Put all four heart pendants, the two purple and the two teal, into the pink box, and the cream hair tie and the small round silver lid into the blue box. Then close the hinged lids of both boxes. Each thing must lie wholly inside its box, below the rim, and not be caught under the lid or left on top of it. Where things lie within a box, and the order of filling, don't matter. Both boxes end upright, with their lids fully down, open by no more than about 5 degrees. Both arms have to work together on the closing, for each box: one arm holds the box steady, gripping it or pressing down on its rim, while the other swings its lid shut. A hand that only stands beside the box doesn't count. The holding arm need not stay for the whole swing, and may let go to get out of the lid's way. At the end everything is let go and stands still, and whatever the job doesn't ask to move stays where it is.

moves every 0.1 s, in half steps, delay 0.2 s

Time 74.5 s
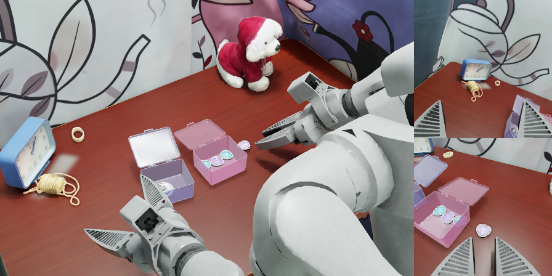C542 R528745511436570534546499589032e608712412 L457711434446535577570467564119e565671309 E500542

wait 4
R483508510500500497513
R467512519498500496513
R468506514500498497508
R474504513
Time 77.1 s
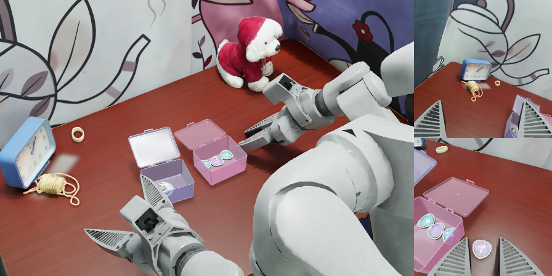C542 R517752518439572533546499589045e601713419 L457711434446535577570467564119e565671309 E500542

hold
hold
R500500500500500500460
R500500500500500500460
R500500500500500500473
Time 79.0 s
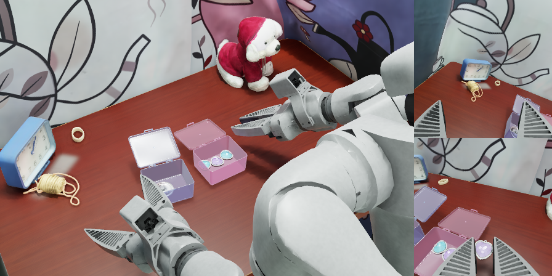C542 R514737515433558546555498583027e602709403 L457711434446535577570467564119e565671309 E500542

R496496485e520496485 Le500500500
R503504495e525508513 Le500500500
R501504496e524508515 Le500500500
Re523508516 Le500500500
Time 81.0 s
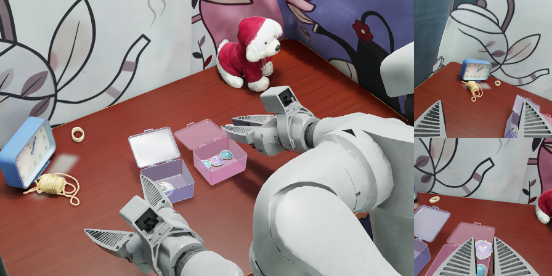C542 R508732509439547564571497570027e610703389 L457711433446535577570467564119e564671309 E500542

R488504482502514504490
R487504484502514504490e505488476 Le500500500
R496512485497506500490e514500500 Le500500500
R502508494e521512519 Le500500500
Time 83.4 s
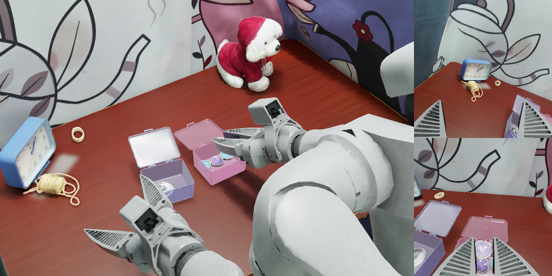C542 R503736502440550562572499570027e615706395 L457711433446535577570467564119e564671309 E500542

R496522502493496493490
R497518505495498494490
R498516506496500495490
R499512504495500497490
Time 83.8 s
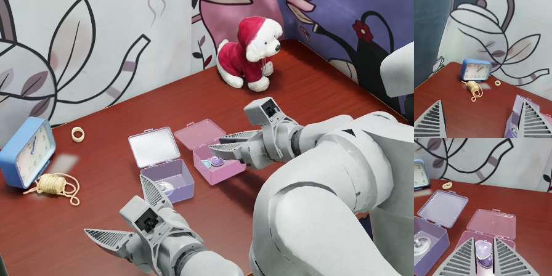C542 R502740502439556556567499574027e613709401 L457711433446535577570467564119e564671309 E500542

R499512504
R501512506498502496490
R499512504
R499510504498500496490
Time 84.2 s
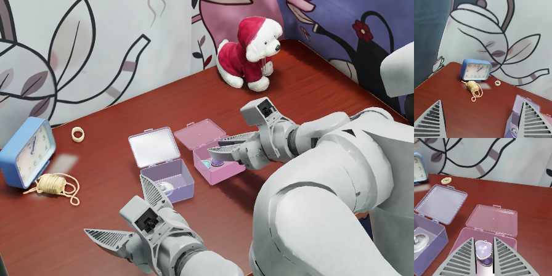C542 R501743502440559554567499575027e611710403 L457711433446535577570467564119e564671309 E500542

R500506503
hold
hold
hold
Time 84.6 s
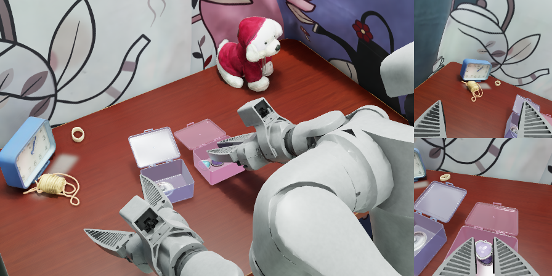C542 R501744503441560554567499575027e609710404 L457711433446535577570467564119e564672309 E500542

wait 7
R502500501500500500514 L490510525497502500460
R502500501500500500508 L483522549492506501460
R503486500502500504507 L477526564490508503460e403604520
R506474499506500509500 L473522569490508503484e391600526
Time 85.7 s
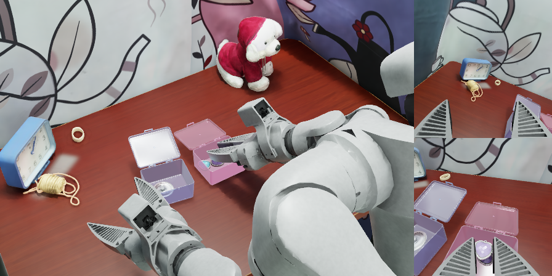C542 R501744503441561554567499575030e609710404 L456713436447536577570468563087e561676311 E500542

R508470496507500510500 L477522574490512503493
R506484492505500506500 L484510550495508504500
R511488513505496506500 L483510549496506502500
R517488532507494510500 L480522557492506501500
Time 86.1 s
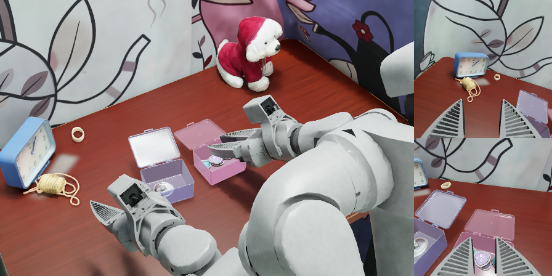C542 R502740503438555556567499574034e613709403 L452718448451541577574474562058e543694317 E500542

R519486538511492513500 L473524566490508503500e409558563
R510496517506494509500 L480512545493506503500e433534539
R513504524503492507500 L482512546493506503500
R517506542504490508500 L478522558492506501500
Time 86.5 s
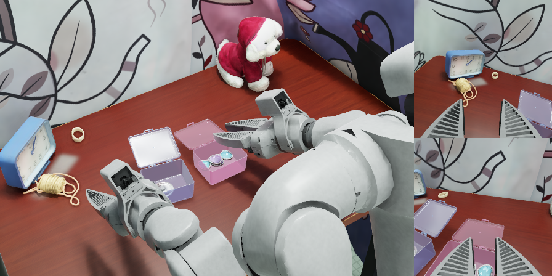C542 R505737510433548557565499576034e621709404 L448722458454544577577478560058e531704327 E500542

R521508554507490510500 L474524568490508503500
R511508530504492508500 L477514543493506503500
R512510531503492507500 L477514543493506503500
R517508546504490508500e508504523 L476522554490506503500
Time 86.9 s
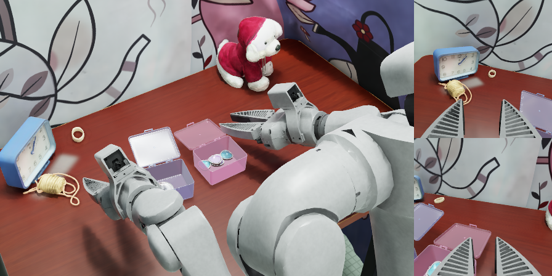C542 R508737519427541555560499580034e626710409 L445727469457548576580481557058e519710337 E500542

R520506558507490510500e507504532 L473524566489508505500
R511502537504494508500 L477514543493504503500e443502538
R512504535504494508500 L476514542493504503500
R514506546506490509500 L476522554490506503500
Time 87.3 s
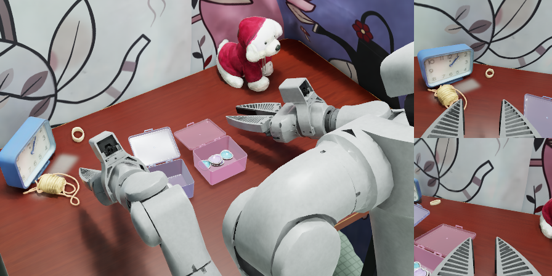C542 R512739527422536552555500583034e628710414 L441731479460552575583486554058e508712347 E500542

R518510557507490510500 L473524566489508502500
R511504537504494508500 L476512542493504503500
R509502529504496505500 L477510543493504503500
R508502530505494506500 L475520556490508503500
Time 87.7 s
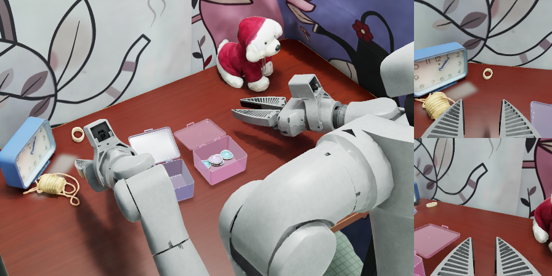C542 R515741536418530548551500586034e629711421 L437735489462556574585490551058e497711356 E500542

R512504535504494508500 L469522564490508503500e427474554
R505500523501496506500 L476510542493504503500
R500496510 L473506545493504503500
R499492502 L477512553493506503500
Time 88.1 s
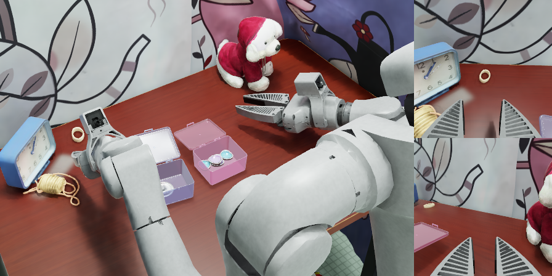C542 R517743542415526546547499588034e628711425 L433740499465560572588494548058e487708365 E500542

R500494500 L476512551493506503500
R500494500 L474506543495504504500
L482500529
L484498523499502502500e471480516
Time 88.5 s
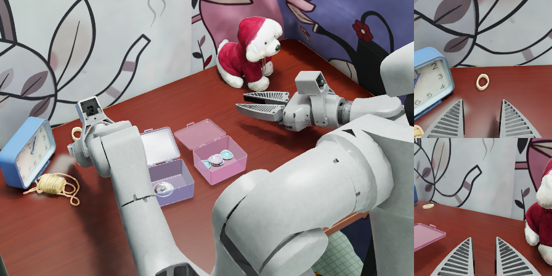C542 R517743542415525546547500588034e628711427 L430743508467563570589497545058e480704373 E500542

L487502522497502500500e470478515
L483502520496502502500
L489498519
L491498516
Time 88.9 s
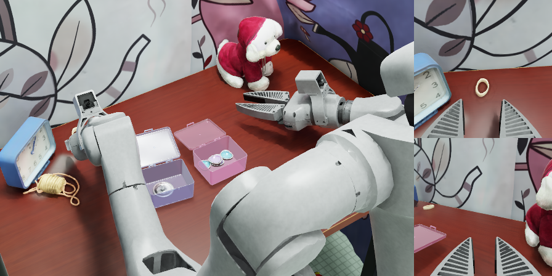C542 R517742542415525546547500588034e628711427 L427745513468565569590499543058e475700377 E500542

L495500514
L496500512499502502500
L495500514e480484508
L490498510e478482507
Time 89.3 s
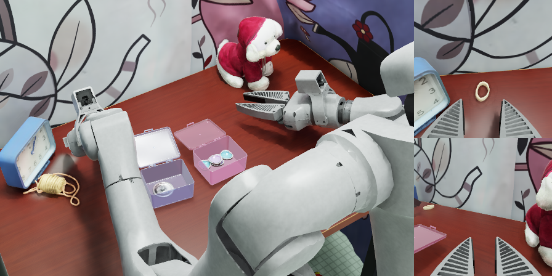C542 R517742542415525546547500588034e628711427 L427745515468566569591499542058e473698379 E500542

L488496506
L494496505
L499498504
hold
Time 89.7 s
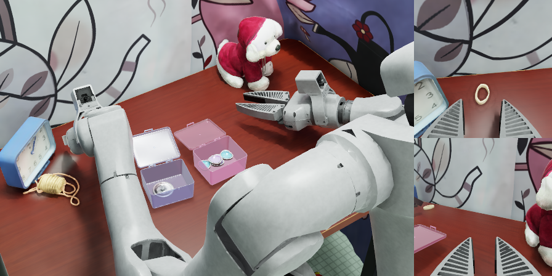C542 R517742542415525546547500588034e628711427 L426746517468566568591500542058e470696380 E500542

hold
L491504520497500498486
L483510534495500497486
L486502530498500499494
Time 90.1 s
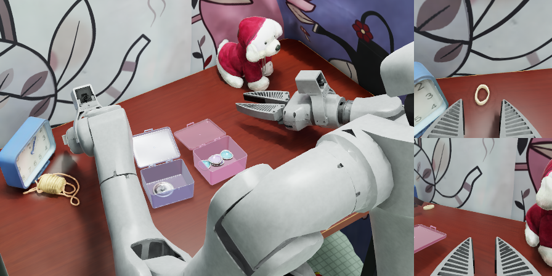C542 R517742542415525546547500588034e628711427 L425746517468566568591500542054e470696381 E500542

L487502525
L488508524498500499500
L487508522e483476524
L490500515
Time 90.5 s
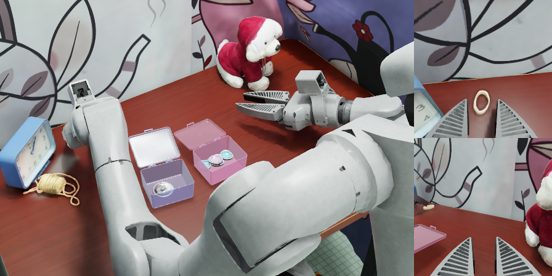C542 R517742542415525546547500588034e628711427 L423748523470568567591500542043e468692387 E500542

L489500509
L493506510
L496508509
L497504508
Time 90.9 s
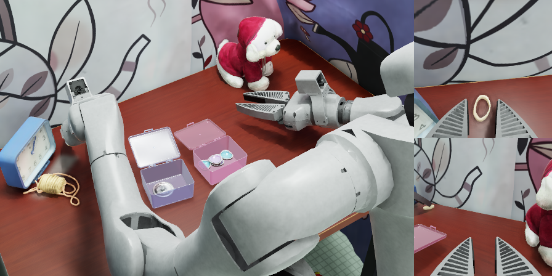C542 R517742542415525546547500588034e628711427 L422750526470569566591500542043e466689389 E500542

L497504505
L495504507
L495506507
L495506507
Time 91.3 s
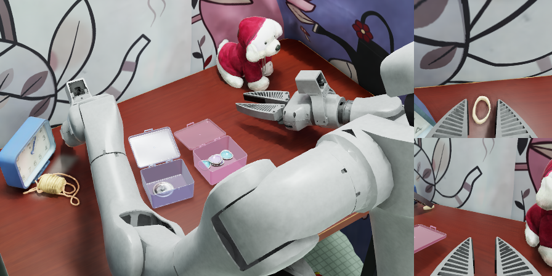C542 R517742542415525546547500588034e628711427 L421751526470569566591499542043e466689390 E500542

L497504505
hold
hold
hold
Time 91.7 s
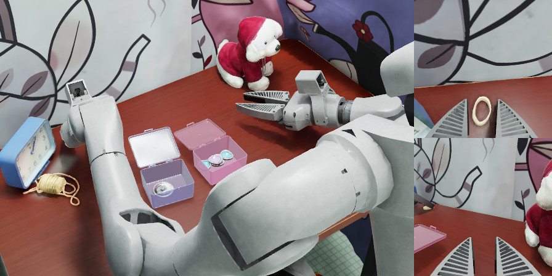C542 R517742542415525546547500588034e628711427 L421752527470569566591499542043e466688391 E500542

hold
hold
hold
L500500500499502502460
L500500500499502502460
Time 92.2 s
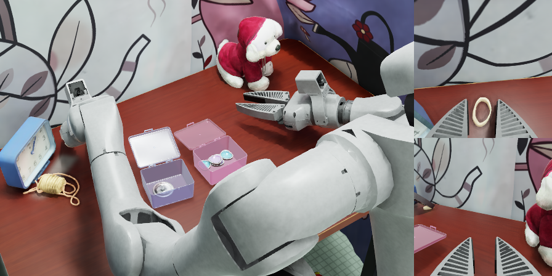C542 R517742542415525546547500588034e628711427 L421752527470568566591500542043e466688391 E500542

L497500498500500500475
L500500497500500500476
L500500497500500500477
L501502498500500500477
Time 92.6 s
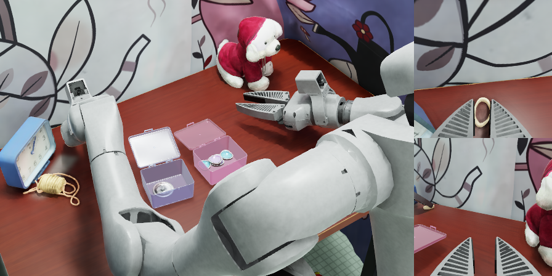C542 R517742542415525546547500588034e628711427 L421752528470568567591500541024e466688391 E500542

L505478496502500501490
L506454495508500503490
L529442476513498506490
L549444459517494510490
L573448446520494509490
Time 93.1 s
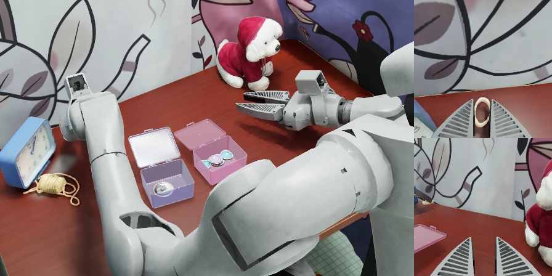C542 R517742542415525546547500588034e628711427 L421742526466563570590501543023e468692386 E500542

L582450440523494509490
L574466444518496505490
L563482446509494504490
L554484448507494505490
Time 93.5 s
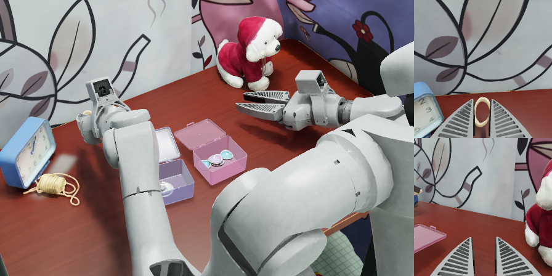C542 R517742542415525546547500588034e628711427 L433732517460551576589501546023e477702373 E500542

L559490451504494501490
L557498450503494500490
L560504449500494500490
L560508447500494500490
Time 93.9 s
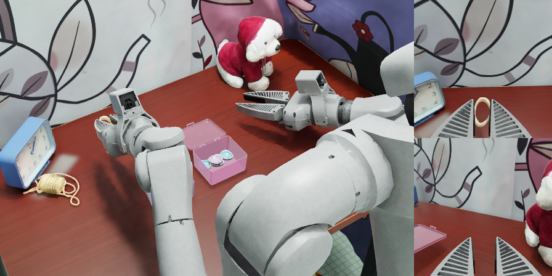C542 R517742542415525546547500588034e628711427 L445728506455546577586500550023e488708361 E500542

L559510448500494500490
L556510449500494500490
L556516449498492496490
L556520449493492493490
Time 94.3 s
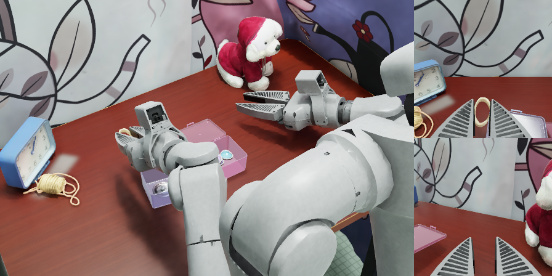C542 R517742542415525546547500588034e628711427 L455729498452546575585501553023e497711355 E500542

L555522450491494491490
L552530454489494492490
L544534458489494492490
L536530467490496493490
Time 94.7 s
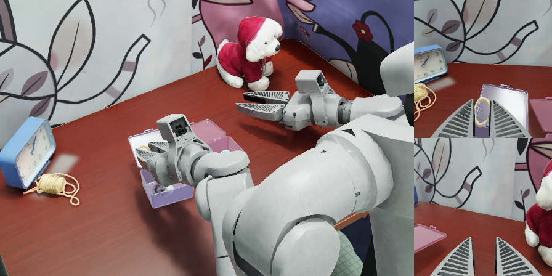C542 R517742542415525546547500588034e628711427 L466733488450551571582500557023e506712350 E500542

L522520479495498497490e542502493
L514522488493498495490e538502505
L516530492491500491490
L509530494490500493490
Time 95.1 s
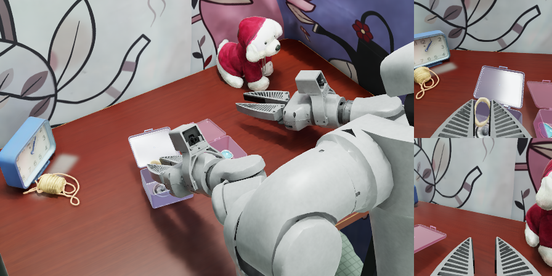C542 R517742542415525546547500588034e628711427 L471737483450556567580500560023e514712349 E500542

L507518497493500495490
L504514501
L503514502497500498490
L500514503495500497490e511502515
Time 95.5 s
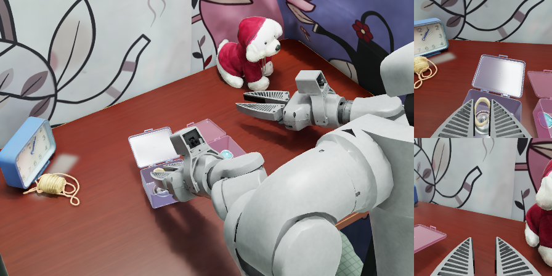C542 R517742542415525546547500588034e628711427 L473742482452561563580500560023e517713351 E500542

L500512503
L502512501497500498490
L500512500497500498490
L499510502497500498490
